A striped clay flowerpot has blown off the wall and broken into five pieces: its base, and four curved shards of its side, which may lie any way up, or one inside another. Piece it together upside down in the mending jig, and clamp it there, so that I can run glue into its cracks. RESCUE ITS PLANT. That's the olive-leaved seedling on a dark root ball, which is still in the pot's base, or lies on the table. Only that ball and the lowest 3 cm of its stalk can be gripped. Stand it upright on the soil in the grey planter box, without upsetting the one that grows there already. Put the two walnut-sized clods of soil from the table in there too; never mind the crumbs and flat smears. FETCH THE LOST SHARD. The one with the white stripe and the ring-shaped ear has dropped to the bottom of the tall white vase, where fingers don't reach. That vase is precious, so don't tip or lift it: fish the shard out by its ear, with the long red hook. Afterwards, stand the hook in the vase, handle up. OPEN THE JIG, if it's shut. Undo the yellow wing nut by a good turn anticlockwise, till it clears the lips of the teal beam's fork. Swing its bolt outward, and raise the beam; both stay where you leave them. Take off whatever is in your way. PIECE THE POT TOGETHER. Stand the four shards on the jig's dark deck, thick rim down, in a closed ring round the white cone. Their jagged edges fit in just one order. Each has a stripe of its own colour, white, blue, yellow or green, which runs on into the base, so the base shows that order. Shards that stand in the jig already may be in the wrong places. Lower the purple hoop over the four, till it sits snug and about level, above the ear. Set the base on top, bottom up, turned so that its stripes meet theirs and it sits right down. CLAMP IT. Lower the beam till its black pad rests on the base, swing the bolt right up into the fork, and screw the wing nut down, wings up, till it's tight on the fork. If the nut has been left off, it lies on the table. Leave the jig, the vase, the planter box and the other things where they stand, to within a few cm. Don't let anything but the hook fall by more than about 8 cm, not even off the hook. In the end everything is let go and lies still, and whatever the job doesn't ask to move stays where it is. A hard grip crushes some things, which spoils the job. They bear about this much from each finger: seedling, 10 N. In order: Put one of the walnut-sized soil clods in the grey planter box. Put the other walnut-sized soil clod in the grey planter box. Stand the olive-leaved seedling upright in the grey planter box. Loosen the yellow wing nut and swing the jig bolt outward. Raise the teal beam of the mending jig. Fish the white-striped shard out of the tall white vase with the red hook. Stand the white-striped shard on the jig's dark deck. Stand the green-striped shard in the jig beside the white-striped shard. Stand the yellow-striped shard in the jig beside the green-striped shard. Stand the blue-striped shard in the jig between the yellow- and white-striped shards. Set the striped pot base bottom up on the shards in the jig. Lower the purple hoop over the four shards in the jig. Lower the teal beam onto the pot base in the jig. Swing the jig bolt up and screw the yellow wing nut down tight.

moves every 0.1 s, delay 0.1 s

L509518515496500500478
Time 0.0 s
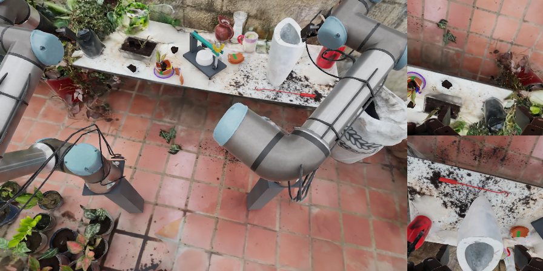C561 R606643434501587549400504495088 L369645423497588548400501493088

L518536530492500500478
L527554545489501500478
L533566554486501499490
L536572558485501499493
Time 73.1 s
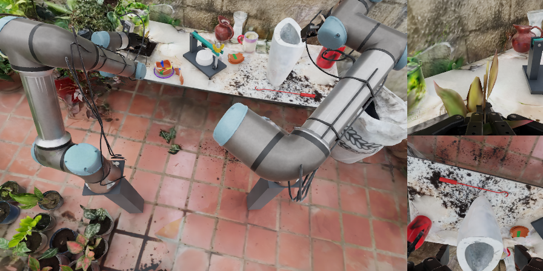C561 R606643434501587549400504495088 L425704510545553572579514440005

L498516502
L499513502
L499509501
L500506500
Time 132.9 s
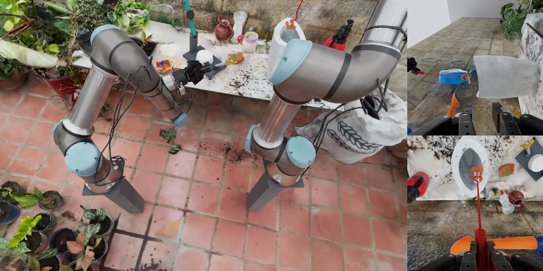C561 R603586480499582557401492511017 L509689445592483536518598502030

R439500482
R437503481
R437505481500499499490
R438509477500490499490
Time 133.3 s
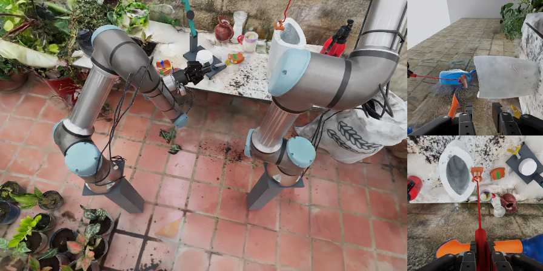C561 R589586476499582557401492511017 L509689445592482536518598502030

R441512474500482500490
R444518471500469500490
R446522468500458500490
R447525469500450500490
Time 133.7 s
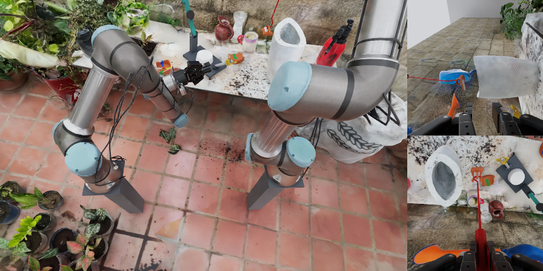C561 R575588470492583556400492498017 L509689445592482536518598502030

R448527469500445500490
R447528473501442501490
R446528475501441501490
R445528479501441501490
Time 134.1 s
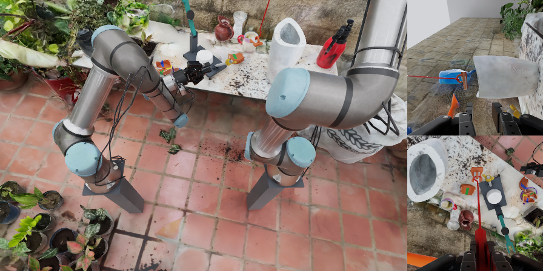C561 R562595462470583547411492455017 L509689445592483536518598502030

R444528483501441501490
R443528487500441501490
R442527489500440501490
R441527493500440501490
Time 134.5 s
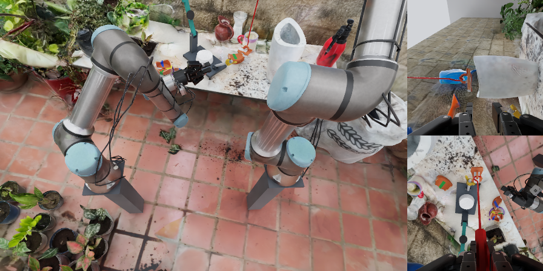C561 R549602458451583527443492418017 L509689445592482536518598502030

R440528495500440501490
R449524498500450501490
R458520499500459501490
R472513500500473501490
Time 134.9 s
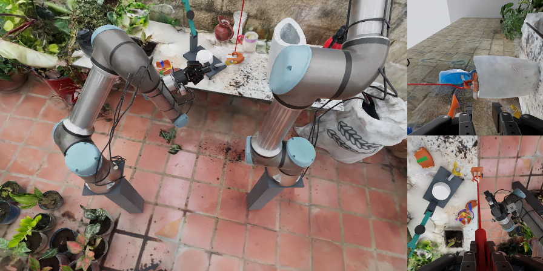C561 R535608456444583501487492401017 L509689445592482536518598502030

R483508500500483501490
R491505500500491501490
R495503500500496500490
R498502501
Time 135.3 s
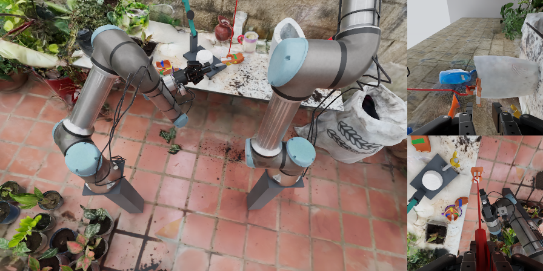C561 R530610456444582491505492400017 L509689445592482536518598502030

R498501501
hold
hold
hold
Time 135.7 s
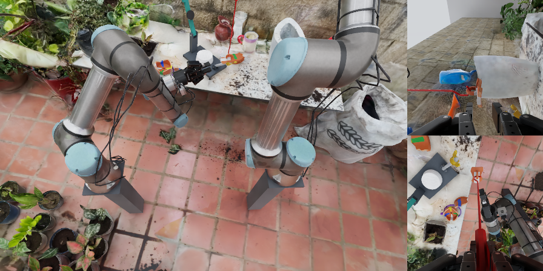C561 R529611456444582490506492400017 L509689445592482536518598502030

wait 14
L510497505500502502500
L519494510500504503500
L528491514500505504500
L532489517501505504500
L532489516501504503500
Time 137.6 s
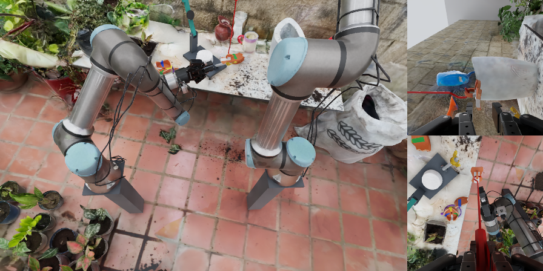C561 R529611456444582490506492400017 L512688447593485534516599501030

L530491514501503502500
L528492512
L526493510
L522496507
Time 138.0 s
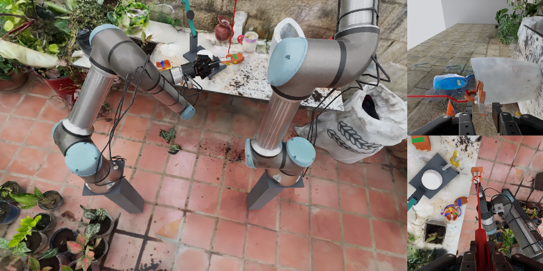C561 R529611456444582490506492400017 L520686451594486531514599502030

L518497505
L512498504
L508499502
L505500501500500500470
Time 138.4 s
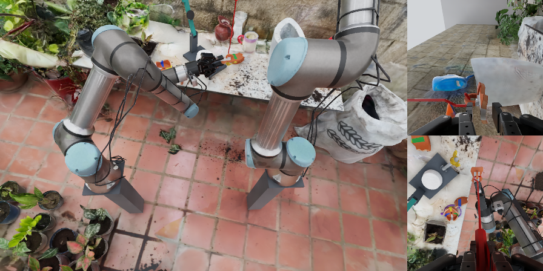C561 R529611456444582490506492400017 L524685452594486531514599502030

L503500501500500500470
L502500500500500500470
L501500500
L501500500500500500485
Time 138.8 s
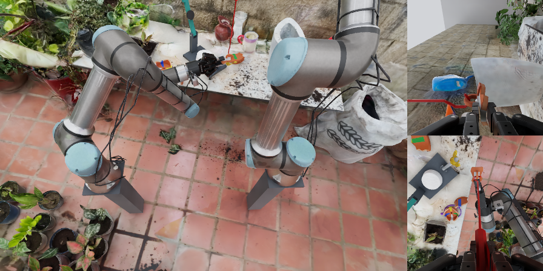C561 R529611456444582490506492400017 L525685452594486531514599501012

L500501500500500500491
L500501500500500500491
L500501500500500500491
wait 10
R501504500
R501507500
R500508500
R500508499
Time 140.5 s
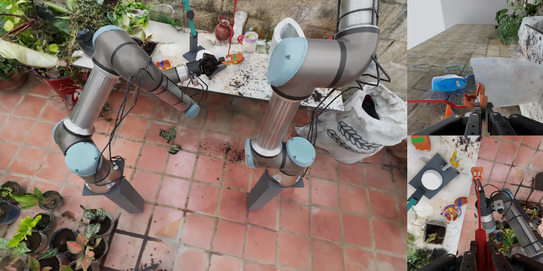C561 R529612457444582490506492400017 L525685452594487531514599501009

R500505499
R500503499
R500503504
R500504509
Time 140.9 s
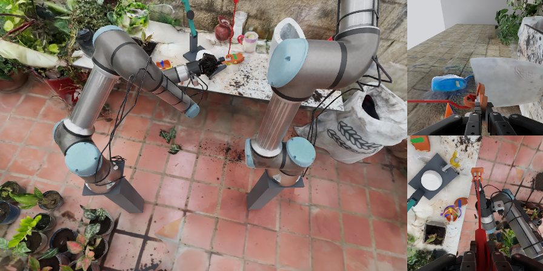C561 R529613457444582490506492400017 L525685452594487531514599501009

R499504517
R499503524
R499502524
R499501521
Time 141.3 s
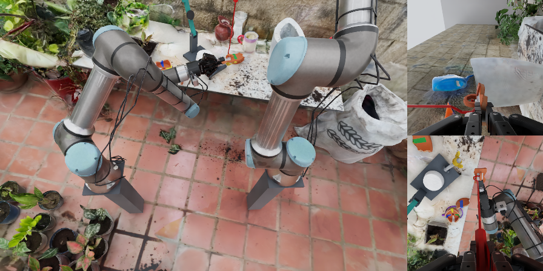C561 R529614460444582490506492400017 L525685452594486531514599501009

R499501515
R499500509
R499500505
R499500502
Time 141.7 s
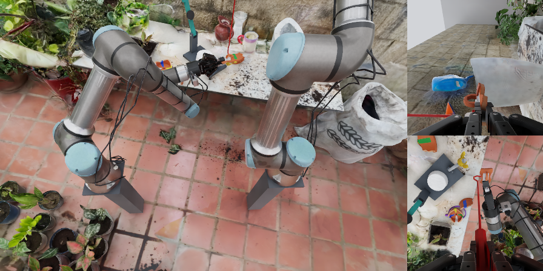C561 R529614464444582490506492400017 L525685452594486531514599501009

hold
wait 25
L486501496
L473503491
L466506480505501511491
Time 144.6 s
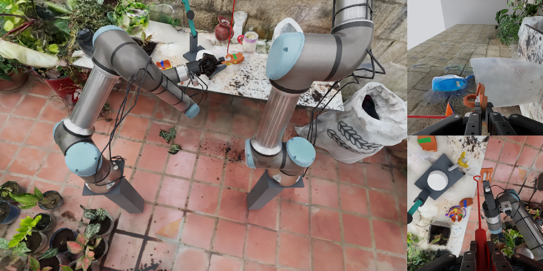C561 R529614464444582490506492400017 L524685452594486531514599502009

L464507470511502520491
R523493495500519501490 L470513479520505535491
R546487491500538501490 L475518491527509546491
R566480490500557501490 L481523513530514552491
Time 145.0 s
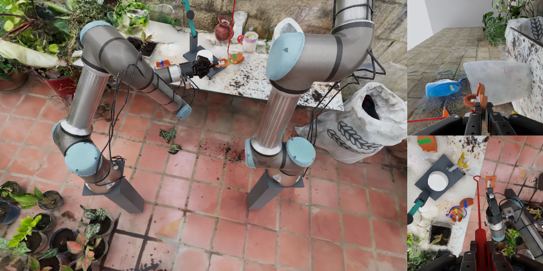C561 R530614464444582492502492400017 L517687447596498529499600510009

R579476489500569501490 L484525531532518555491
R585474493500576501490 L486526543531523554491
R587473497500579501490 L487524550530527553491
R586473504500580501490 L488523555528533552491
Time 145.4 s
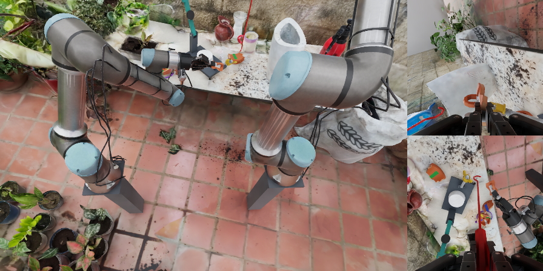C561 R548608462448583522451492413017 L513693453591534521460584536009

R585472510501581501490 L488523558527537553492
R583472518501579501490 L487523562524543553491
R581472524501577501490 L486524566523549554491
R582475530502560501490 L485524569520556555492
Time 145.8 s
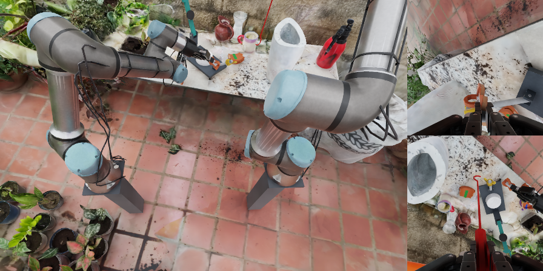C561 R568602464473583549408492462017 L512698466576564511444555562009

R583478534502544501490 L484527572516562556492
R585481538502527500490 L484532564511558550492
R588484539501515500490 L484537556507552543492
R581495538499507500490 L484544541504541533492
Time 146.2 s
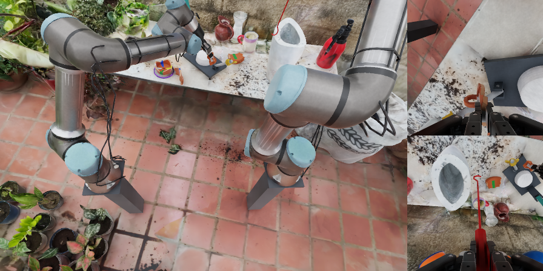C561 R588596472495582557400492502017 L510704481548588499457525587009

R573504536498503500490 L486550527501528522492
R554525532496501501490 L491545514500517512492
R537543529495500501490 L495539508500508506492
R522559526493500501490 L497527504500504503492
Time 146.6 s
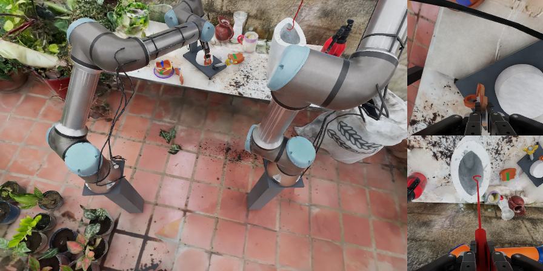C561 R605597481497583556401492507017 L507714489526596490478516596009

R512570524492500500490 L498518502
R504577522492500499490 L499511501
R498582521492500498490 L499508500
R494585520492500497490 L499505500
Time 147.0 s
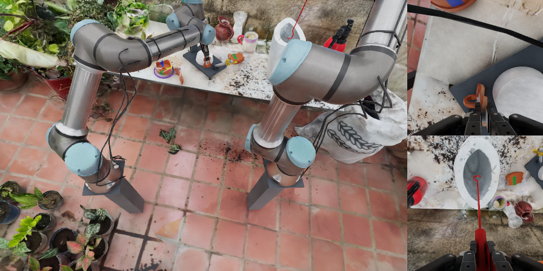C561 R609612487497586551401492507017 L506718489524596490480515597009

R491587519492500497490 L499504500
R490588518492499496490 L499504500
R489589518492499496490 L500503500
R491575515493499497490
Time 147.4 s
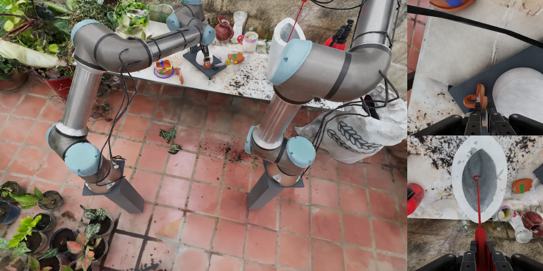C561 R608632492499589545400496507017 L506719489524597490480515597009

R492562512494499497490
R495542508496500498490
R497526505
R498515503
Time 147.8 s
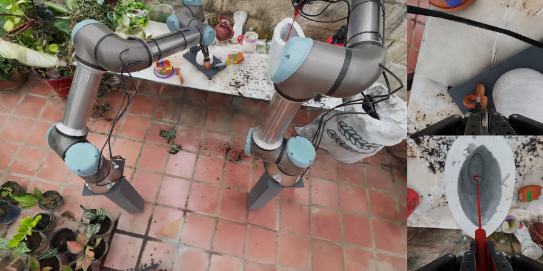C561 R606648494501591541400498507017 L506720489524597490480515597009

R499508502
R499504501
R500502501
hold
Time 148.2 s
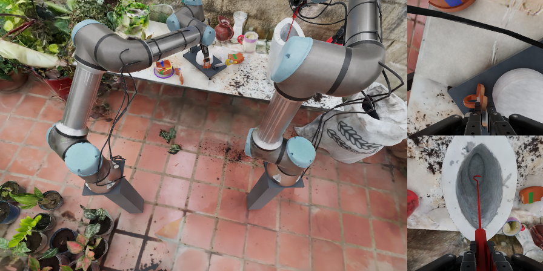C561 R605650495502592540400499507017 L506720489524597490480515597009

hold
hold
hold
hold
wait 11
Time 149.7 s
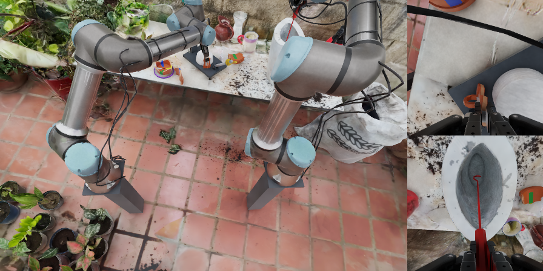C561 R605650495502592540400499507017 L506720489524597490480515597009

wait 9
R500508502 L501503502
R500516504498500500490 L502506503501500500492
R500523507 L502506504
R500529508496500501490 L502507504
R500526508497500501490 L502507503
R500522507497500501490 L501505502
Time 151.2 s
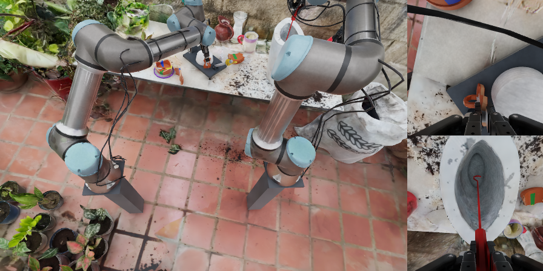C561 R605655496502592539400499507017 L507720490524597490480515597009

R500515505 L500504504
R500510503 L499503507
R500506502499500500533 L498503509
R500504501499500500533 L497503511
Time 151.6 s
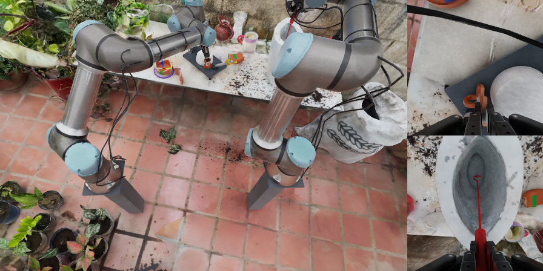C561 R605659498501593537400498507017 L507721491524597490480515597009

R500502501500500500533 L497503510
R500502500500500500533 L497503509
R500501500500500500530 L498503506
R500501500500500500515 L498503504
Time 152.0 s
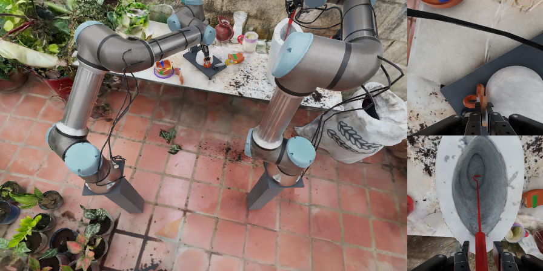C561 R605659498501593537400499507043 L507721493524597491480514597009

L498503503501500500516
L499502502501500500516
L499502502501500500516
L498502501500500501516
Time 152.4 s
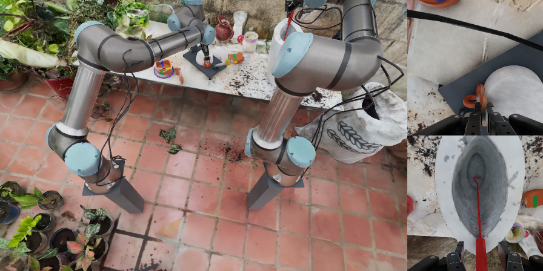C561 R605660498501593537400499507051 L507721494524597491480514597013

L499501500500500501506
hold
hold
hold
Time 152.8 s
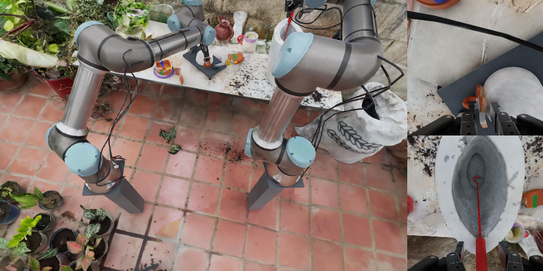C561 R605660498501593537400499507051 L506722494523597491480514597025

hold
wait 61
R500483493 L495483502
R499465486 L491465504
R499460484 L489460505
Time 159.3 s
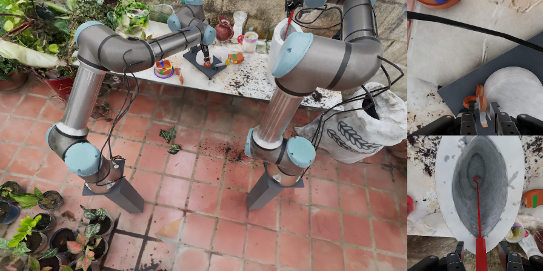C561 R605659498501593537400499507051 L506721494523597491480514597025

R500460484 L490460504
R500472488 L515476512503500497540
R500482492 L540492520505499495540
R500490496 L563505528508499493540
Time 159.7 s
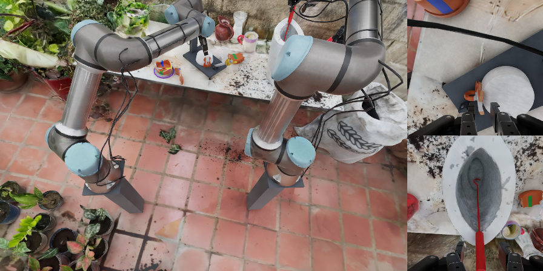C561 R605650494501593537400499507051 L505712495524597492480513597025

R500495498 L579517532509500492540
R500498499 L587521535510500492540
L591523536511500492533
L578521531509500493523
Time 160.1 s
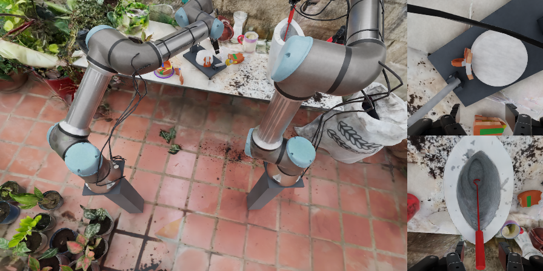C561 R605648493501593537400499507051 L522714503530595499480507598064

L564518525508500494523
L543513516505500496510
L526509509503500498500
L515506504
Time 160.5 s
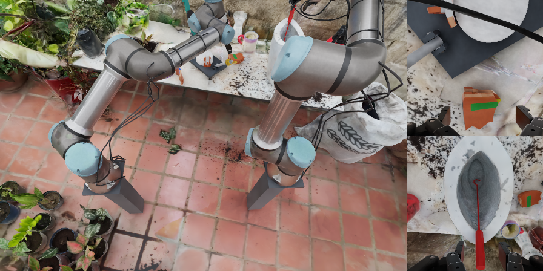C561 R605648493501593537400499507051 L537717510535594506480501598087

L508505501
L504504500
L502504499
L501503499
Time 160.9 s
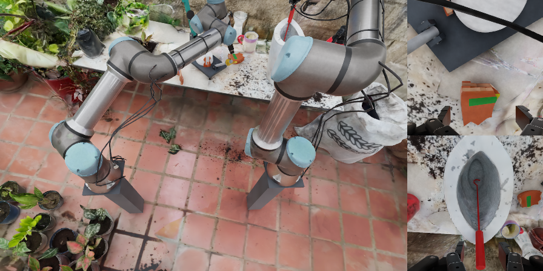C561 R605648493501593537400499507051 L540718511535593507480500598087

L501503499
hold
hold
hold
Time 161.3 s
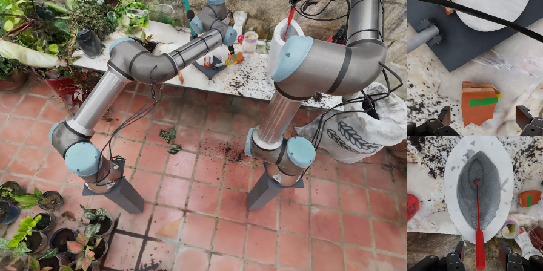C561 R605648493501593537400499507051 L540719511535593507480500598087

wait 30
L505512501
L511525502
L515536503
L519544503
L518542502
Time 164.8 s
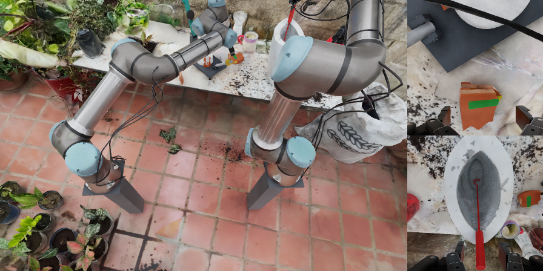C561 R605648493501593537400499507051 L542723511535593507480500598087

L516538502
L513534502
L512530501
L509524501
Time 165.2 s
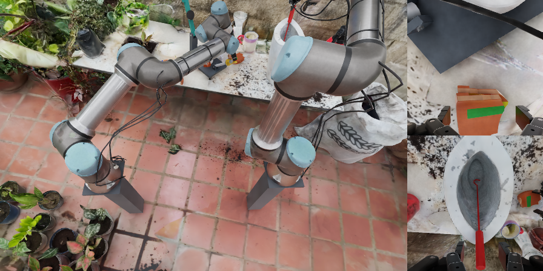C561 R605648493501593537400499507051 L546732512535593507480500598087

L508520501
L505514500
L504509500
L502506499500500500460
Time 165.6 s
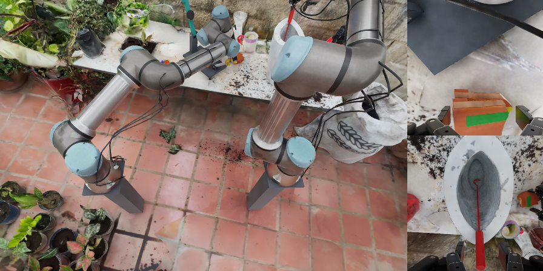C561 R605648493501593537400499507051 L547736512535593507480500598087

L502504499500500500460
L501503499500500500460
L501503499
L500504499500500501460
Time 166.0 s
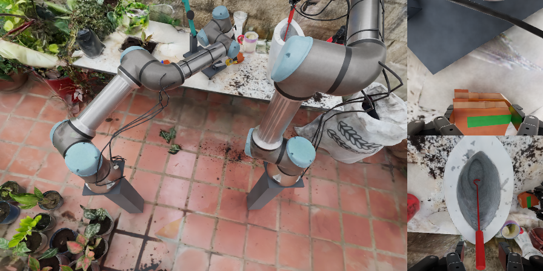C561 R605648493501593537400499507051 L548737512536593507480500598076

L500503499500500501460
L500503499500500501460
L500503499
L500503499
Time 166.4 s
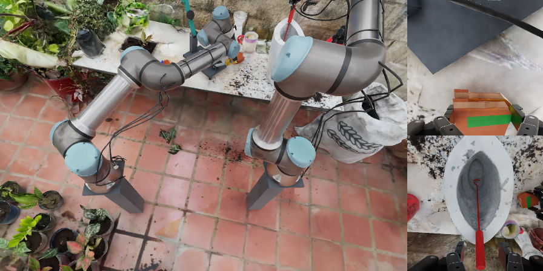C561 R605648493501593537400499507051 L548737512536593507480500598076

L500503499
L500503499
L500503499
L500503499
L500503499
L500503499
L500503499
L500503499
L500503499
L500503499
L500503499
L500503499
L500503499
L500503499
L500503499
L500503499
L500503499
L500503499
L500503499
L500503499
L500503499
L500503499
L500503499
L500503499
L500503499
L500503499
L500494499
L500485499
L500482499
L500479500
L500482500
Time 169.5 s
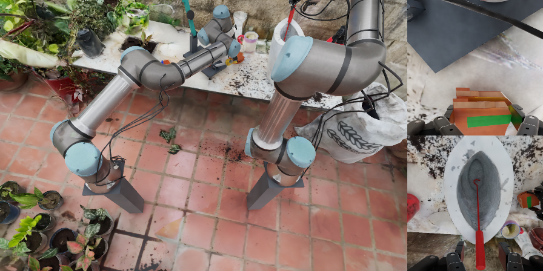C561 R605648493501593537400499507051 L548736512535594507480500598076

L501486500
L501490500
L501493500
L501494500
